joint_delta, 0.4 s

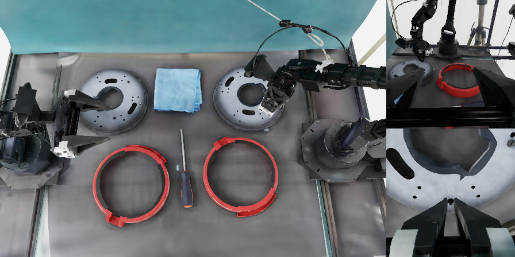R joints -39 -10 49 1 51 0, 146 -287 52, -1 -1 -100, 78 -63 0, 6. L joints -1 -55 68 -3 -14 -1, -3 174 296, -1 -100 1, -100 1 6, 69. Camera -263 -14 958, 34 -2 -94, -2 -100 1

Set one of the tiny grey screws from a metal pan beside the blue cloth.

R569399439503548497494
